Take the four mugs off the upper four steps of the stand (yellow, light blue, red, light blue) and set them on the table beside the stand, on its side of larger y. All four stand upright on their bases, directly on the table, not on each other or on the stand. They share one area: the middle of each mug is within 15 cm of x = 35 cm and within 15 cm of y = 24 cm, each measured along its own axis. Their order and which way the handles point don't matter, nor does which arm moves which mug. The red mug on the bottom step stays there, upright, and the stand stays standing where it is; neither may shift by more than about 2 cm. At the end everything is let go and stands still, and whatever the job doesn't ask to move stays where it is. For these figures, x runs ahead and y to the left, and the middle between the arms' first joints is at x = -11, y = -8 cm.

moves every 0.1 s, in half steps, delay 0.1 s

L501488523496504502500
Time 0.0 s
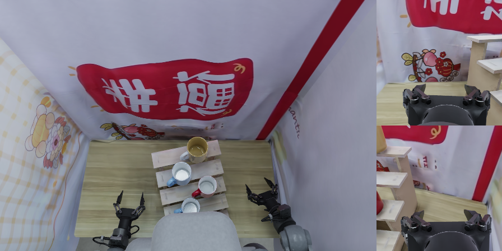C566 R576800316472558576594499535090e598733164 L440802304510531595599498490089e426747151

L504474546489510504500
L506452566490512505491e437562554
L506448569492512506491e433572567
L506450569491512508493
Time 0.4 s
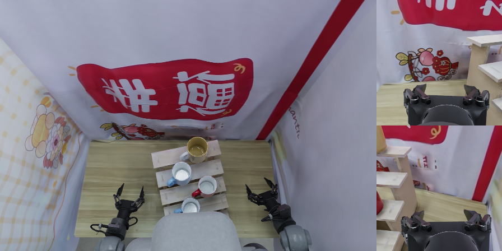C566 R576800316472558576594499535090e598733164 L441799312515540591599499484085e419755158

L505462549496508505500
L512446562492514506492
L522440578479520508492e257484713
L533400593484522512487e176374796
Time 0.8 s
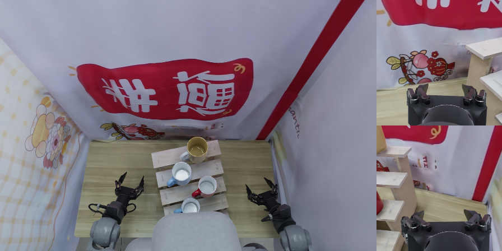C566 R576800316472558576594499535090e598733164 L443792324521548585597499476077e405766177

L549418575470528519490e205290835
L558410559467526522486e285274835
L548404545468518528490e358264812
L542402521468512530487e419270777
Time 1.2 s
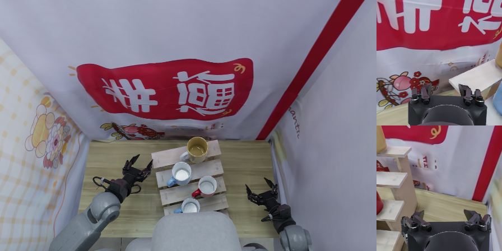C566 R576800316472558576594499535090e598733164 L459776336536553577592496460061e370754218

L543396506467508532492e458264756
L552392490468506533489e493284750
L565386477468506536492e526292749
L570398471474508536488e547304731
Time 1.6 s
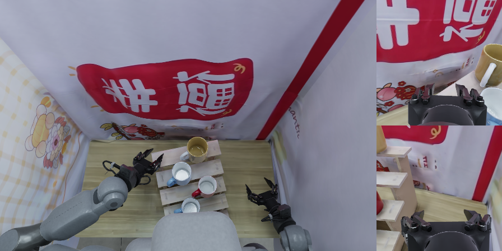C566 R576800316472558576594499535090e598733164 L472765337541561568588492453048e365738250

L570410469478510537491e563312701
L569428473485510532495e570328666
L546450487494506522500e553372597
L543472500499504510500
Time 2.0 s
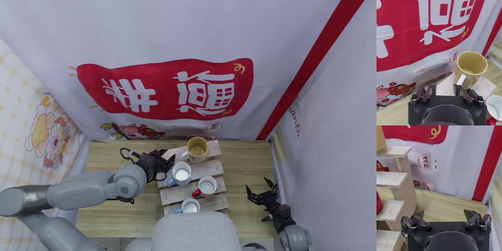C566 R576800316472558576594499535090e598733164 L485753332536574557586497449038e373716279

L555488495493504505500
L570484493490508505500e562436560
L547488498495504503500e539434532
L544494501496504502500
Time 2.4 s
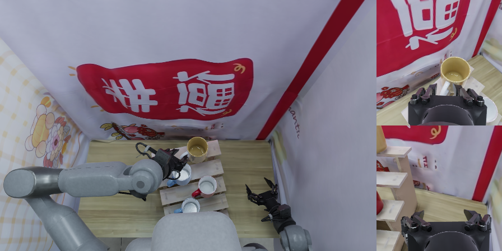C566 R576800316472558576594499535090e598733164 L497749330535578552583500445038e384702292

L551502497493506502500
L551500497493504502500e548446527
L540498500495502503500e541436514
L530498502
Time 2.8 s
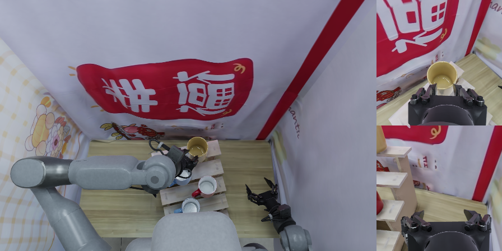C566 R576800316472558576594499535090e598733164 L507748329535581547581498442038e393694297

L524502503499502502500
L520504499496502502500e518462500
L516502500e517454496
L512500505500500503500
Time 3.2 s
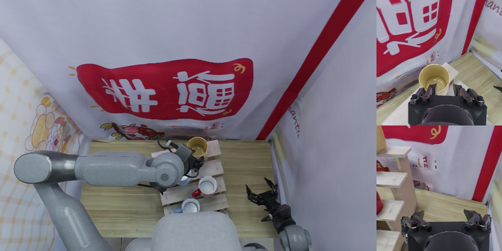C566 R576800316472558576594499535090e598733164 L513749328535582545581498441038e398687299

L511502502
L514502499497502500500
L514502502e513476498
L509502502e508478497
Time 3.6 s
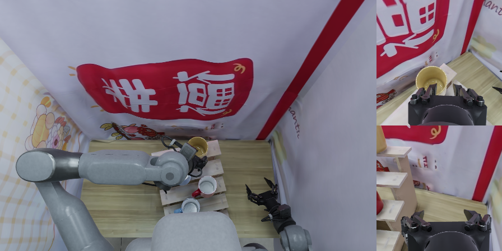C566 R576800316472558576594499535090e598733164 L515749328535583544580498440038e401683300

hold
hold
hold
L505516510
L511534518
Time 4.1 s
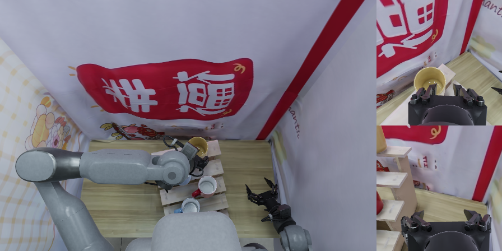C566 R576800316472558576594499535090e598733164 L516749329535583544580498440038e402681300

L517550520
L518552521
L516548522
L513544519
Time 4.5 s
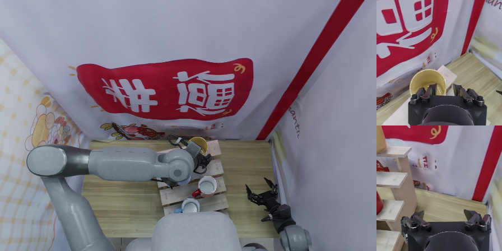C566 R576800316472558576594499535090e598733164 L519758333535583544580498440038e405686303

L508526509500500500462
L502510501499500502462
L501502498500500500474
L500502500500500500494
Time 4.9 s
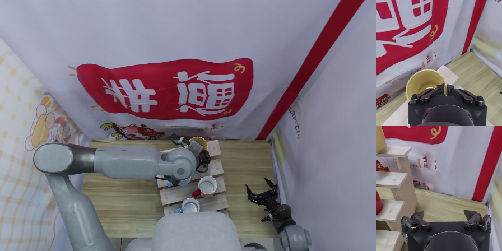C566 R576800316472558576594499535090e598733164 L521762335535583544580498440007e407688305

L500502500500500500494
L500502500500500500494
L500484500
L500466500
L502438501
L503418508
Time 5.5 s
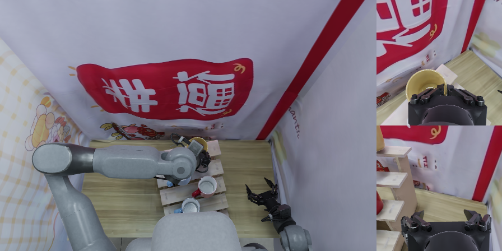C566 R576800316472558576594499535090e598733164 L520759334534584542580498440007e407686304

L505426510
L502444510
L500468506
L500482506e498484493
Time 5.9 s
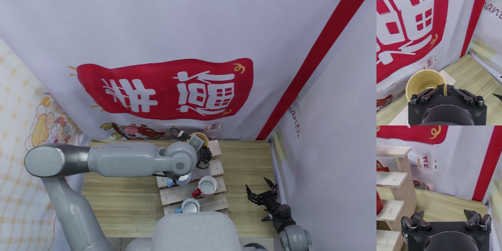C566 R576800316472558576594499535090e598733164 L521748334535584543580498440007e407680302

L502490504e500488494
L500492506
L502494504
L500494503
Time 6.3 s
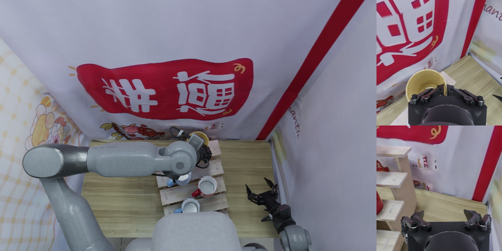C566 R576800316472558576594499535090e598733164 L520747335535583543580498440007e407679301

L502494501
L502496501
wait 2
L480500517
L461504532
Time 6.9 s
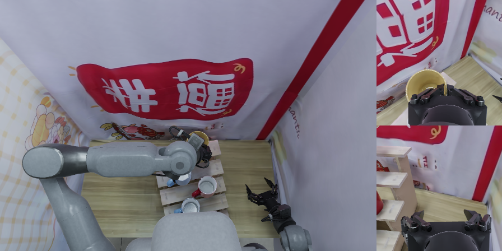C566 R576800316472558576594499535090e598733164 L520747335535583544580498440007e406679301

L443512543
L440520541
L438520544497496500494e456504472
L461514527e476484476
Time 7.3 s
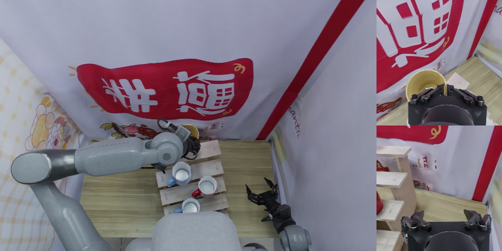C566 R576800316472558576594499535090e598733164 L510748343535583544580498440007e397683297

L455514527
L447520530
L433528537e463504470
L460522521499498502494e481480476
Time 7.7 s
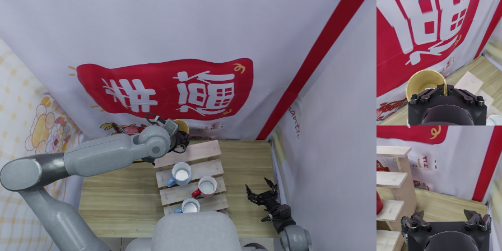C566 R576800316472558576594499535090e598733164 L500751350535583544580497440007e390683292

L456520523
L448526523500498500494
L431536530
L454524519e489476477
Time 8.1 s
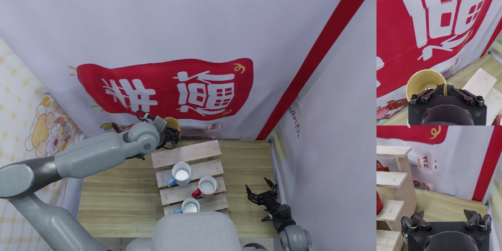C566 R576800316472558576594499535090e598733164 L491755355535583544581498441007e386682287

L456526517499492502494
L447534518500488503494
L435546520499486502494
L460534510497492500494e493484483
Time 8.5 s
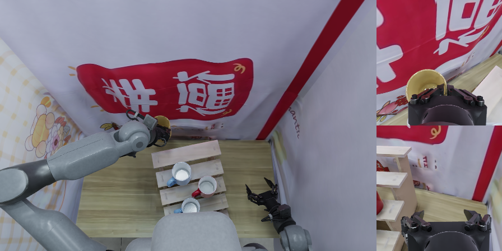C566 R576800316472558576594499535090e598733164 L481760359532583547584498446007e382680283

L462536504497492500494e499476483
L450538509502490501494
L437554508499488502494
L462540501497494500494e495494490
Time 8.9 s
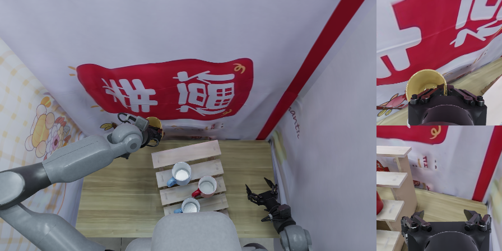C566 R576800316472558576594499535090e598733164 L472767362528582549588498452007e380679279

L464540498497494500494e499488492
L452544503502490501494
L443558498499488502494
L466544494497494500494
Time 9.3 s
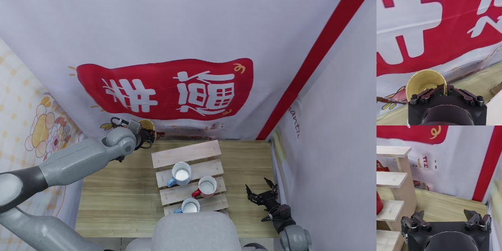C566 R576800316472558576594499535090e598733164 L463775363526582551590498457007e378680277

L467542495497494500494e497500495
L457550497500492500494e495502493
L443562495499488502494
L464542492497492500494
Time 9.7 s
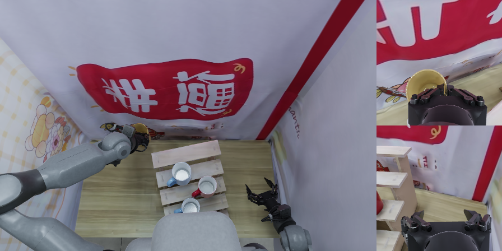C566 R576800316472558576594499535090e598733164 L455784363523582552593498462007e376682276

L464544492496494502494
L456550499499492502494
L444564494499488502494
L464544492499492502494
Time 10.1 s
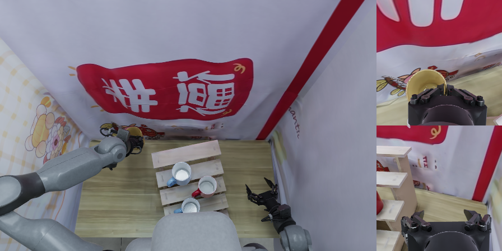C566 R576800316472558576594499535090e598733164 L447792362520583553595498468007e374686274

L464542495497492500494
L456550499500490500494
L443564492499488502494
L463546491497494500494
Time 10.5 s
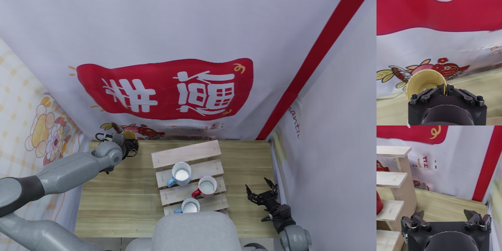C566 R576800316472558576594499535090e598733164 L439801362516582554596498474007e372690273

L464542495497494500494
L456550499500490500494
L444564494497488500494e487538491
L463544491497494500494e489530491
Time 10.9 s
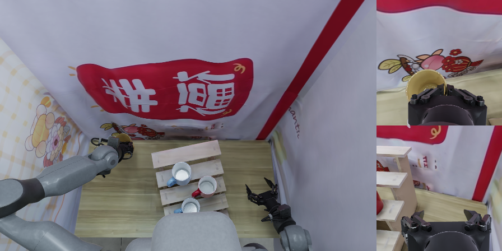C566 R576800316472558576594499535090e598733164 L431810362513583555598498479007e370694272

L467540495500492500494
L466548499500490500494
L456560493497490500494
L466544494499494502494
